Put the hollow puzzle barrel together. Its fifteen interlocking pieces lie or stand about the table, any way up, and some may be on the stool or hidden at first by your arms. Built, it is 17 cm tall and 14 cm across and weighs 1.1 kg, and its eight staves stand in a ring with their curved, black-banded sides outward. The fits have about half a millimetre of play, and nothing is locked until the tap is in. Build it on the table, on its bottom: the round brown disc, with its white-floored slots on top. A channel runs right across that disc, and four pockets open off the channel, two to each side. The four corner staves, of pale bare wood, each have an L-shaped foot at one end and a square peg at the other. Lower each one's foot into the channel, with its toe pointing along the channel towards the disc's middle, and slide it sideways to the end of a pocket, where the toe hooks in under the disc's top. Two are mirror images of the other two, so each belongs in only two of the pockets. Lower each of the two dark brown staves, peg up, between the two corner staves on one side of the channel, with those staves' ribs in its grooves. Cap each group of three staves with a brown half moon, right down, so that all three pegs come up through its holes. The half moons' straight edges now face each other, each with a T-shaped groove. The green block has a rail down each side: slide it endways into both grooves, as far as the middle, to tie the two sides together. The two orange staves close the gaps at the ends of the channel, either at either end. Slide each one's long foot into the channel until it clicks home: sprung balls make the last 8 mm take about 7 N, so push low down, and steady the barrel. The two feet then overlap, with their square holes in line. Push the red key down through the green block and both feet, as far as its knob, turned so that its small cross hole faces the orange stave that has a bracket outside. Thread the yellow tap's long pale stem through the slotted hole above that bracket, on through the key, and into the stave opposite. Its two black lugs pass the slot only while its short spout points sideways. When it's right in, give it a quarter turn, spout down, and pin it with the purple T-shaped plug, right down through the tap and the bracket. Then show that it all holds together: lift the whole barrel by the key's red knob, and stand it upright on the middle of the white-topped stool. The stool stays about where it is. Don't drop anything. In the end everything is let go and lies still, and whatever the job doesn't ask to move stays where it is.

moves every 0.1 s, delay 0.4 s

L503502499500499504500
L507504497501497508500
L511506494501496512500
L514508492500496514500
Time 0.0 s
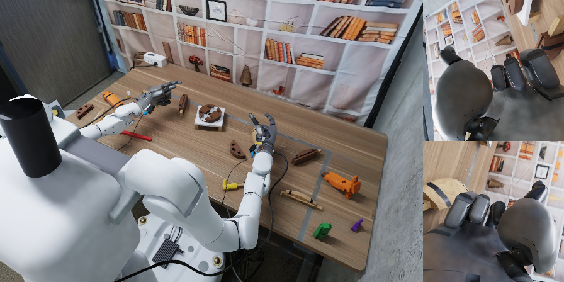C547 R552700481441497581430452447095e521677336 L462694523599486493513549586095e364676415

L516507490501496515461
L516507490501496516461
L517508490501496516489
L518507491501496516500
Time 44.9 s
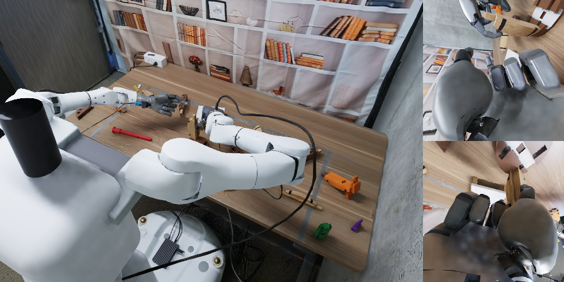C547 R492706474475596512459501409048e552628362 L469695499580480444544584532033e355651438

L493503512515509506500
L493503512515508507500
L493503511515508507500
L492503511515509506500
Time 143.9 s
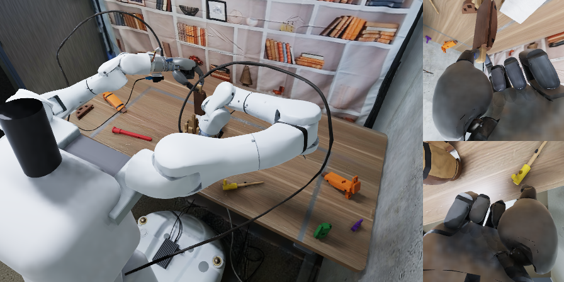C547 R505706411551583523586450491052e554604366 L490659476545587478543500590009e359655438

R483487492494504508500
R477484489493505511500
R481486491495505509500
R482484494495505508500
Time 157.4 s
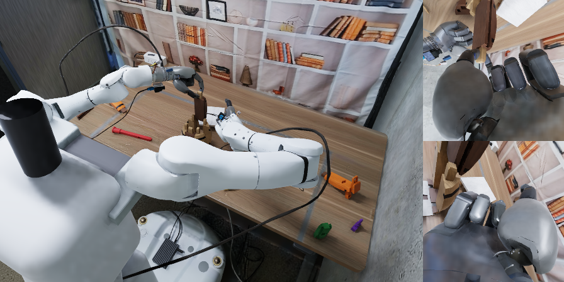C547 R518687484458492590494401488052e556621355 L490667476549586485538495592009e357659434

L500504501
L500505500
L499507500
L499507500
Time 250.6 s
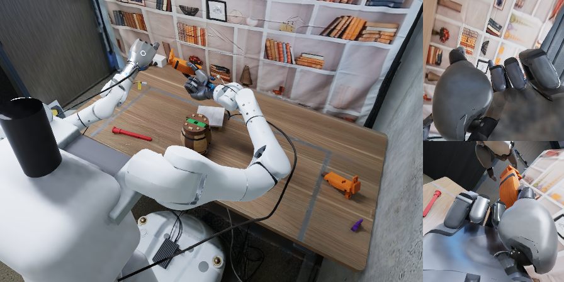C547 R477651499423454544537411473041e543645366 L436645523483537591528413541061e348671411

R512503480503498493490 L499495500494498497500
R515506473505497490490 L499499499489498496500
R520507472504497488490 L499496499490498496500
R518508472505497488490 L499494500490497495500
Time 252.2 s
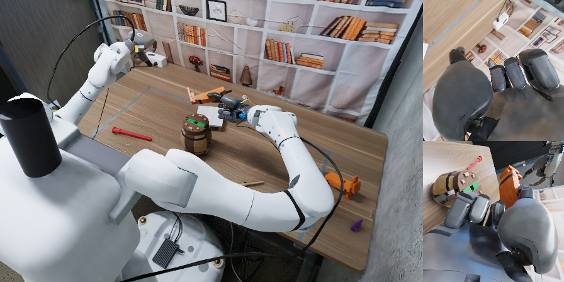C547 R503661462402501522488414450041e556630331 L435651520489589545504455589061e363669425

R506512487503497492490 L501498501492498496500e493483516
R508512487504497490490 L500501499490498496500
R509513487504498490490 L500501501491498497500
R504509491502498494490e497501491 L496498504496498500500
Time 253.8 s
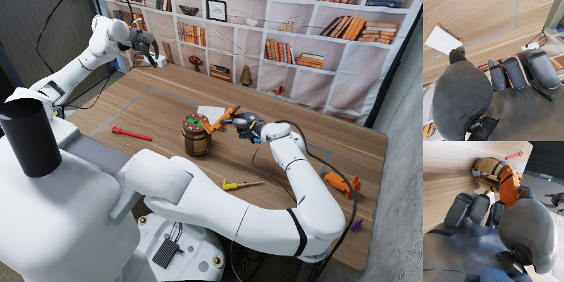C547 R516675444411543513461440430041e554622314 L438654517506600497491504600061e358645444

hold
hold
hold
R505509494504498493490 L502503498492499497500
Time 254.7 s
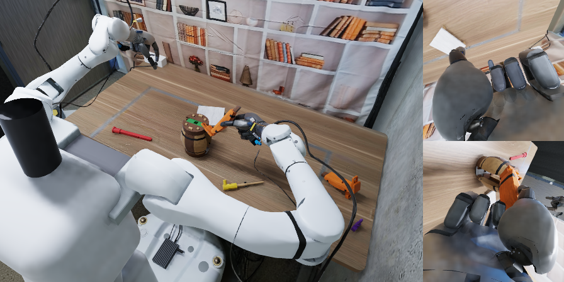C547 R517677443414549513458446427041e553623313 L439656516508599489491512599061e358643445

R501529501507495485490e492534495 L505506497483497492500
R499532505507495485490e489545496 L504506499484496491500
R496531511507496486490 L505507498484496491500
R494529516507496486490 L505508498485496492500e499492503
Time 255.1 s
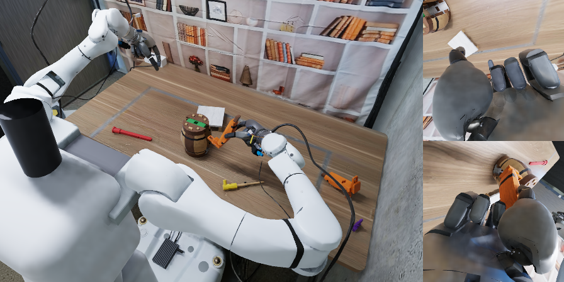C547 R522688440428568514452466419041e551626309 L441659514520592465491537592061e359639448

R494518513505497491490e491529507 L503505500490497495500e496489503
R492518514504497493490e489529508 L500505501491497495500
R492523518505497491490 L504507498488497492500
R491518514504498494490 L503507499490498494500
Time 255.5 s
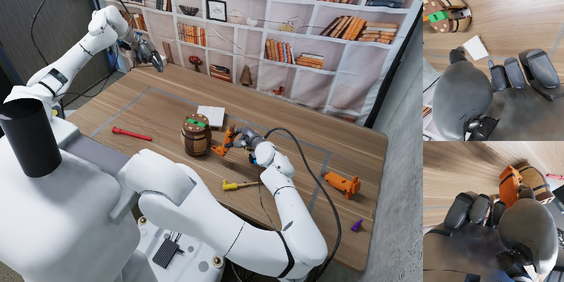C547 R521703443447583518452488413041e547641309 L445663511534575443495562578061e361638449

R490514509 L505509497489498494500e497495501
R491516508 L508509495486497491500e496495501
R493511505 L504513498485495491500
R496503502 L505514497485495490500
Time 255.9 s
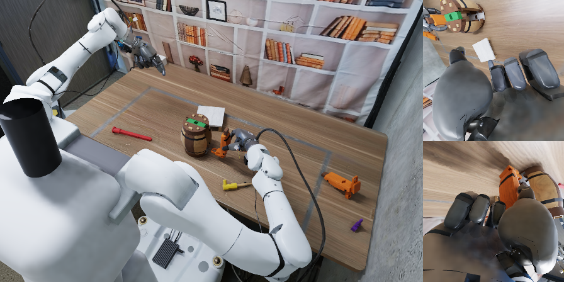C547 R518711448455587520455497411041e543651313 L445665511542564435497572569061e361637450

R500498502 L510516493485495489500
R500498502 L511517492485495489500e500511495
L512518491485495488500e499511494
L510520493486495489500
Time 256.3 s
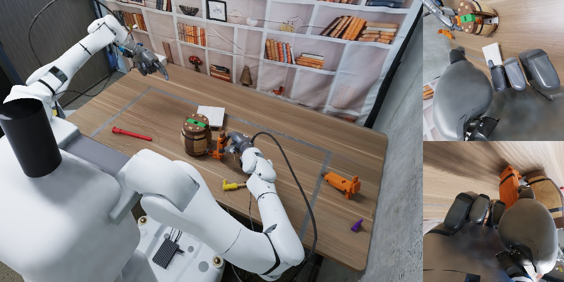C547 R516716450455587521454498411041e542655315 L449669508553542426506585553061e361638449

L512521491486495488500
L516521489486494487500
L517523488486494487500
L518523486486494487500e505526484
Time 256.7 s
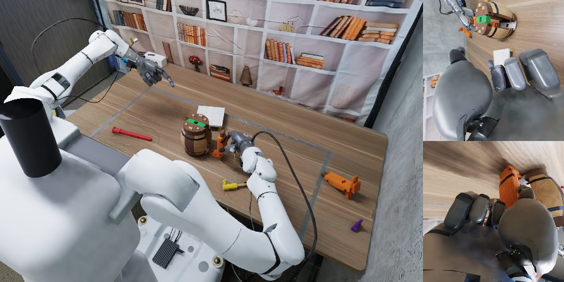C547 R516715450455587521455498411041e542655315 L455674505563517424519592536061e363644447

L520524485487493486500e506527481
L520527485488493487500
L512520489492496492500
L510516491494497494500
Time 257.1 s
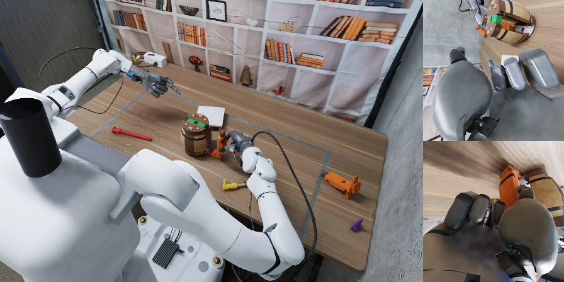C547 R516715450455587521455498411041e542655315 L463680500569489429535591520061e366654442

L512512493495495492500
L514515490494496492500
L510514491495497494500
L508510495496497496500
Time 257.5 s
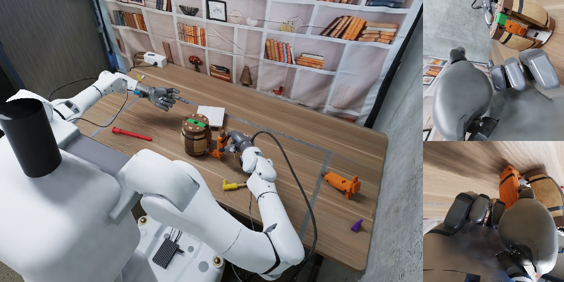C547 R516715450455587521455498411041e542655315 L468688496571473435545588513061e369662436

L507507496497498496500
L506506496497498496500
L506505497498498497500
L505506497498498497500
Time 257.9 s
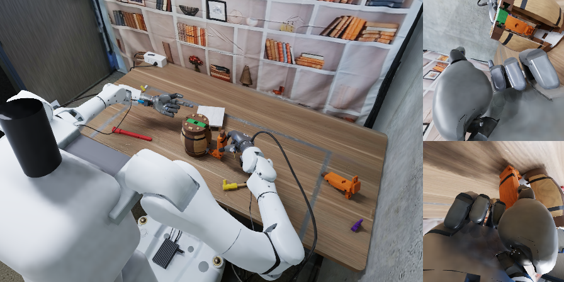C547 R516715450455587521455498411041e542655315 L473692493571462441553584510061e372667431

L505505497498498497500
L505506496498498498500
L503504498
L501502499
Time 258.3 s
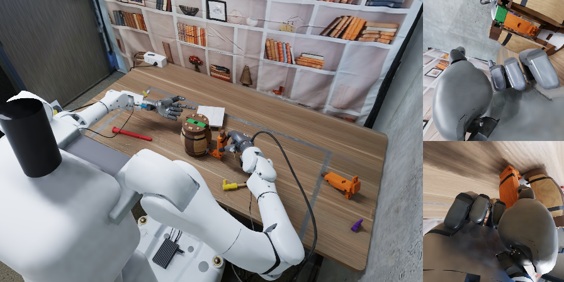C547 R516715450455587521455498411041e542655315 L476694492571457444557582509061e374669429

hold
hold
hold
R499500500
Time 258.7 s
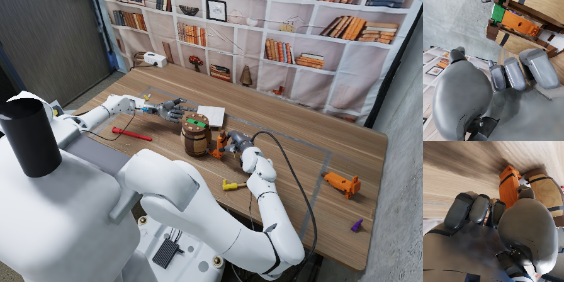C547 R516715450455587521455498411041e542655315 L477696491571455446558581509061e375671428

R498500501
R497501502
R497501502
R497500502
R498500501
R497500501
R497500501
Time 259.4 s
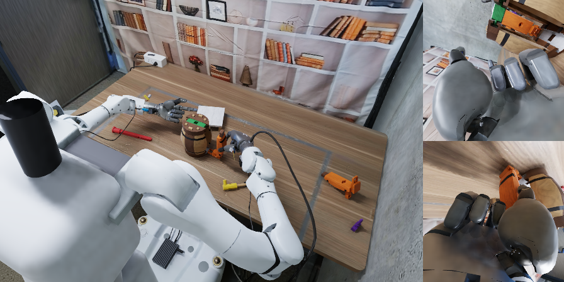C547 R515716451455587521455498411041e542655315 L477696491571455446558581509061e375671427

R497500501
R497500501
R496500502
R494500503
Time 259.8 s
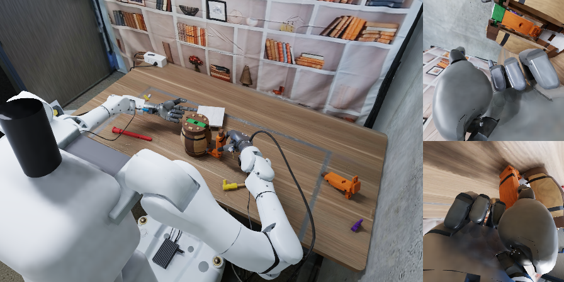C547 R515716451455587521455498411041e541656316 L477696491571455446558581509061e375671427

R493500504
R493500504
R493501503
R493501503
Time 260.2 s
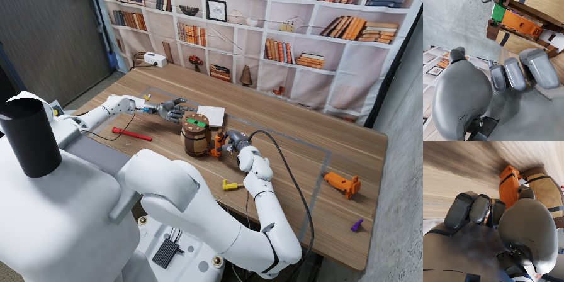C547 R513716452455587521455498411041e541657316 L477696491571455446558581509061e375671427

R495501502
R498500501
hold
hold
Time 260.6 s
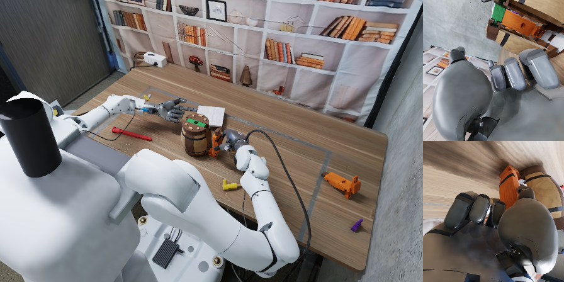C547 R511716453455587521455498411041e540658317 L477696491571455446558581509061e375671427

hold
R499500500
R498500501
R497501502
R496501503500499501490
R496501502
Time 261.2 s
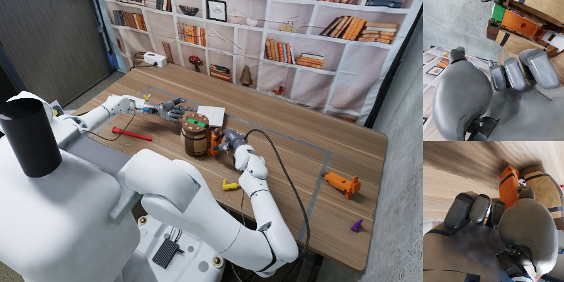C547 R510716454455587521455498411041e540658318 L477696491571455446558581509061e375671427

R497500502
R496500502
R496500502
R496500501
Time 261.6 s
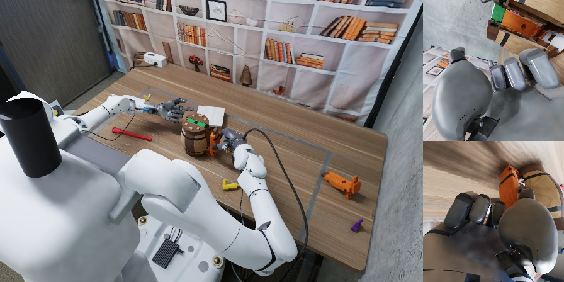C547 R509716454455587521455498411041e539659319 L477696491571455446558581509061e375671427

R495500501
R497500501
hold
hold
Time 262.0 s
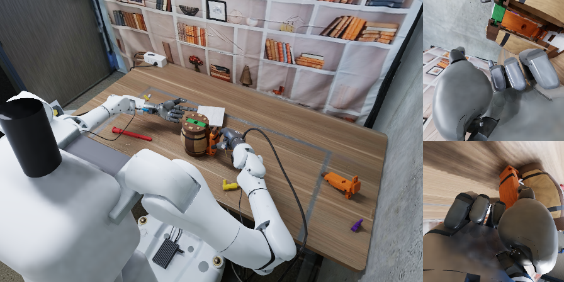C547 R508716455454586521455498411041e539660319 L477696491571455446558581509061e375671427

hold
R497500502
R495500503500498500490
R496500503
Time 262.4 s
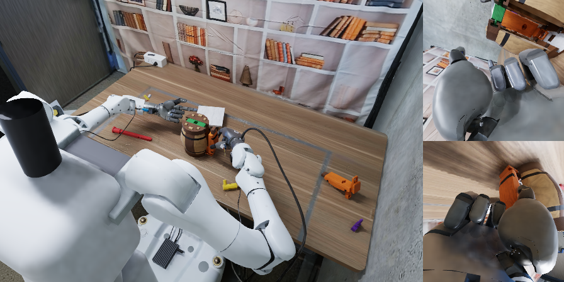C547 R507716455454586521455498411041e539660320 L477696491571455446558581509061e375671427

R496500503
R495500504500499499490
R496500503
hold
hold
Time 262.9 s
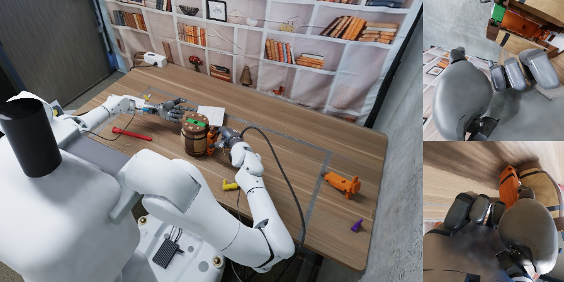C547 R505716456454586520457498410041e539661321 L477696491571455446558581509061e375671427

hold
hold
R501500500500500500521
R501500500500500500521
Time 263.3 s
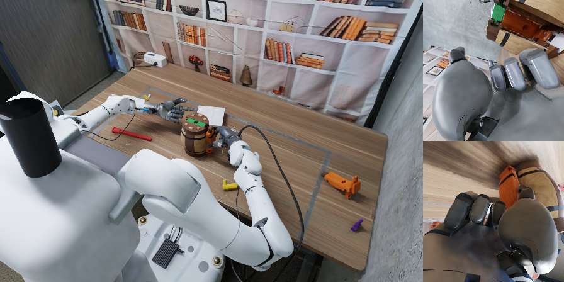C547 R504716457454587520458498409041e539661322 L477696491571455446558581509061e375671427

R501500500500500500517
hold
hold
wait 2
R511497494
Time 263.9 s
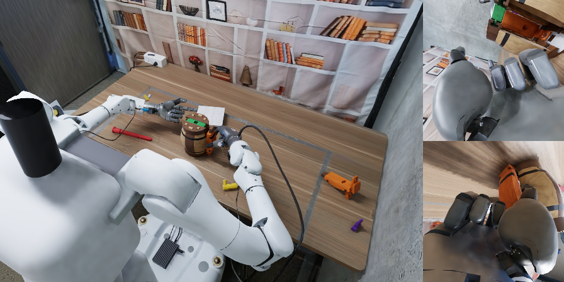C547 R504716457454587520458498409054e539661322 L477696491571455446558581509061e375671427

R523494489
R535496488496502496500
R537500489493503493500
R529499492494503493500
R529498493494503493509
R532499492493504491509
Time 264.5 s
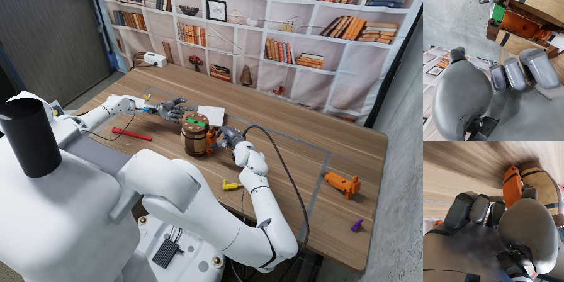C547 R512715454456588518457497410054e541657320 L477696491571455446558581509061e375671427

R533499494493504491505
R531498494493504491500
R534499493492504491500
R531499493493503492500
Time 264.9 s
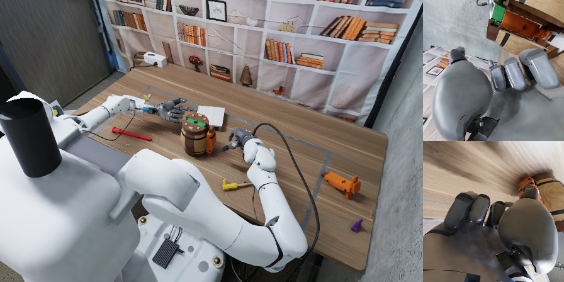C547 R523716451465593512453493412061e544652319 L477696491571455446558581509061e375671427

R532499494493504491500
R535501492492505490500
R531500493493504491500
R531500494493503492500
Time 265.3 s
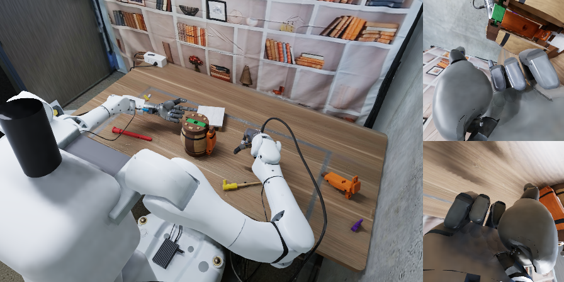C547 R538715448479598502447490416063e547648320 L477696491571455446558581509061e375671427

R534501493492504491500
R533500493492505491500
R532500493492504492500
R533501493492504491500e500503511
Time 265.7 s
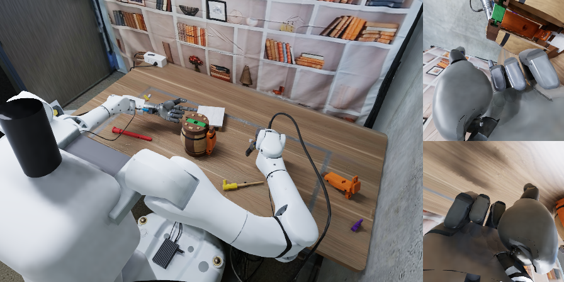C547 R549716445490599494441489420063e549645322 L477696491571455446558581509061e375671427

R532501494493504491500e500504511
R530501494493504493500
R534501493492505492500
R532500494493505491500
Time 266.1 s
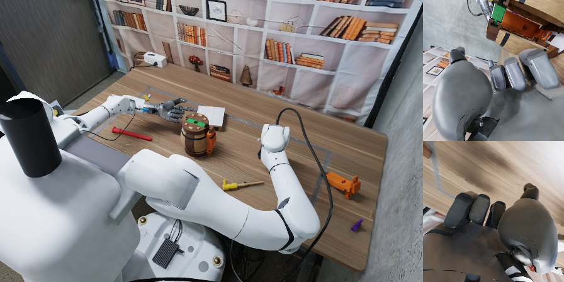C547 R565717441504598481435488425063e550644327 L477696491571455446558581509061e375671427

R530501494493504492500
R532502493492504492500
R531501493492504492500
R531500494492504491500
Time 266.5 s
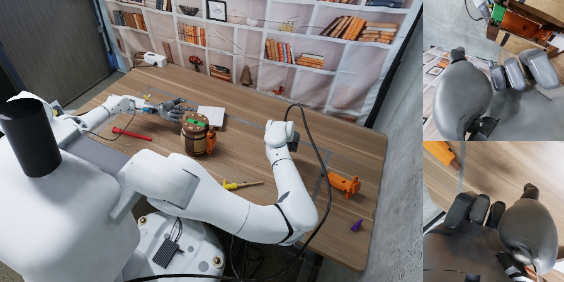C547 R578717438514594470429489431063e551645332 L477696491571455446558581509061e375671427

R533501493492504491500
R530502494493504492500
R531502493492504492500
R533502492492504491500
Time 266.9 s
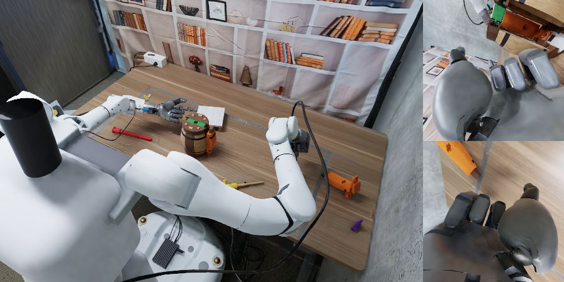C547 R591718435524588459424491436063e551645338 L477696491571455446558581509061e375671427

R531501493493504492500
R529502493492504492500
R528501494492504493500
R524501494494503494500
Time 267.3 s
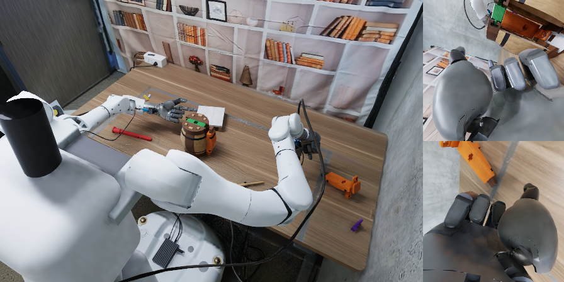C547 R605718432532579448419494441063e550645345 L477696491571455446558581509061e375671427

R520500495496503495500
R515501496496502496500
R512501498497501497500
R510500499497501497500
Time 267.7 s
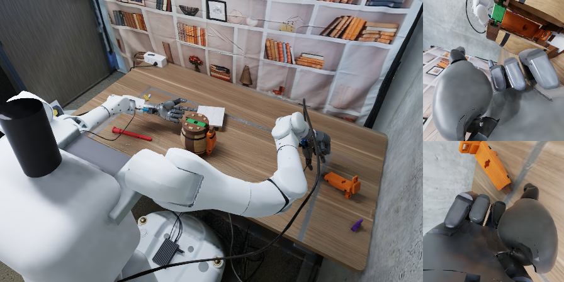C547 R616719430537570439416497446063e548645352 L477696491571455446558581509061e375671427

R509500498498501497500
R507501499498501498500
R507501498498501498500
R507500499498501498500
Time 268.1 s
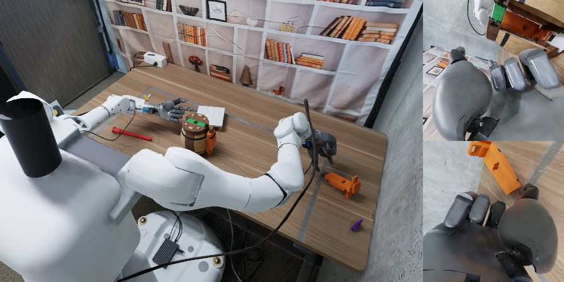C547 R622719428539565435414499448063e547645356 L477696491571455446558581509061e375671427

R506500499
R503500500
hold
hold
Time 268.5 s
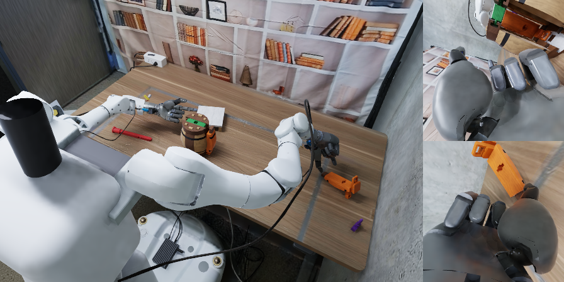C547 R624720428540562433414500450063e546645359 L477696491571455446558581509061e375671427

hold
R503506493499499499500
R507512486499498499500
R505511486
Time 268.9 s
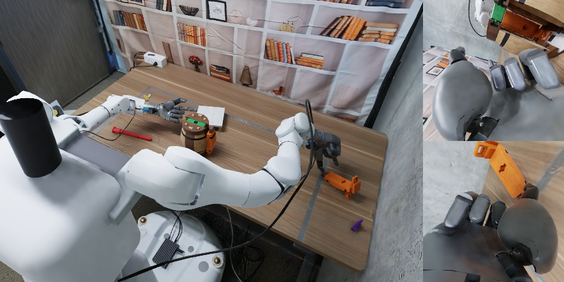C547 R625719427540562432414500450063e546645359 L477696491571455446558581509061e375671427

R504511487
R504510490500499500500
R505510489
R504509489
R503507492
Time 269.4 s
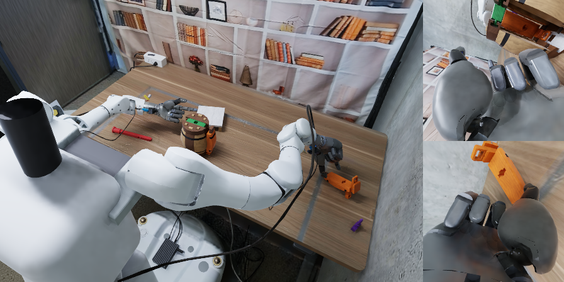C547 R628723424542561433415501448063e546646357 L477696491571455446558581509061e375671427

R504506492
R504505493
R503505493
R503505492
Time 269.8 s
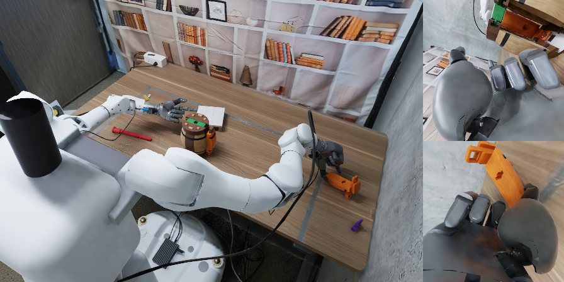C547 R629726421543561433415501447063e546647355 L477696491571455446558581509061e375671427

R504505492
R503503494500500500460
R501502497500500500460
R500501498500500500463
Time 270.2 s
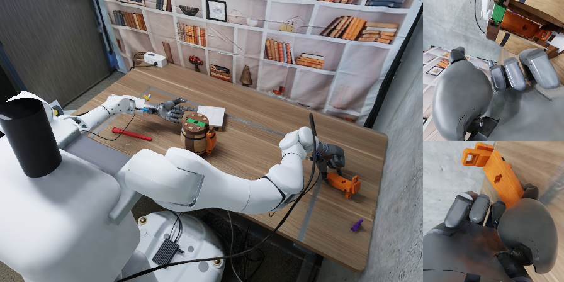C547 R630728419543561433415501447063e546648354 L477696491571455446558581509061e375671427

R500501499501500500463
R499501499501501500463
hold
hold
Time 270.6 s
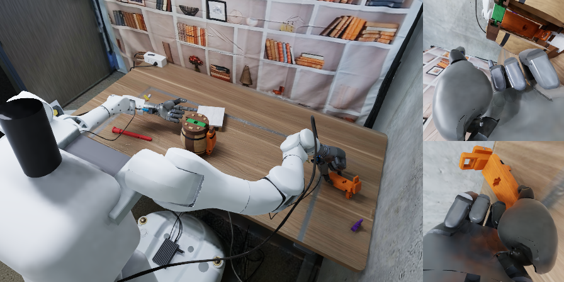C547 R631728418543561433415501447040e547648354 L477696491571455446558581509061e375671427

hold
hold
R500488500 L506498500503501500478
R500474500 L512497499506501501478
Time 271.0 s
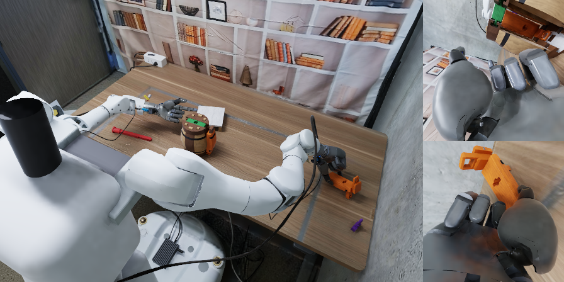C547 R631728418543561433415502447040e547648353 L477696491571455446558581509061e375671428

R494467508502499503490 L517494499508501502494
R487466517505499507490 L518493498509502502500
R488474518505498506490 L514493498507502501500
R487478519506499506490 L515494499507501502500
R480481520507499509490 L517495499509501502500
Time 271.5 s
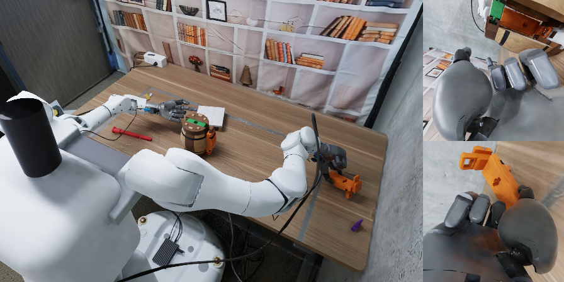C547 R629722417540562433414499448040e549645351 L481696491572460443557581514040e376670428

R481481522507499509490 L517492498508502501500
R482480522507499509490 L517493498508502502500
R480480523508499510490 L519493498510501503500
R481481522507499509490 L518492498509501502500
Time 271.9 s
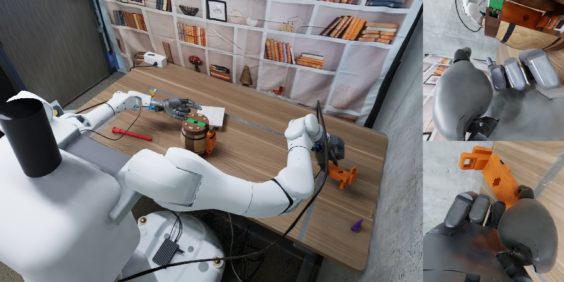C547 R621715424532572438416492447040e551641348 L486694490572469438554581522040e378670429

R482480521507500509490 L518492497509502502500
R479480523508500510490 L519493498510502502500
R480481523507499509490 L518492498509502502500
R480481523507499510490 L519492498509502502500
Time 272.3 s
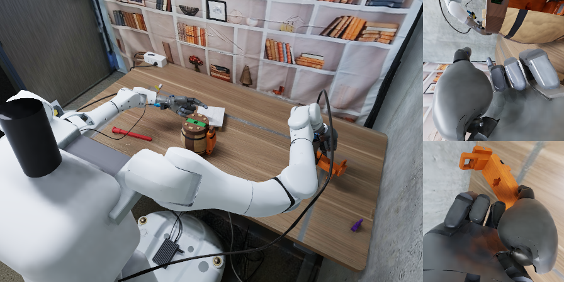C547 R613710431523580445418485445040e552639349 L492693490572478434552580529040e380669430

R478481524508499511490 L519493498510502502500
R482481521507499509490 L518492498509502502500
R482482520507499509490 L518492498508501502500
R479482522507500510490e503490505 L519492498509501502500
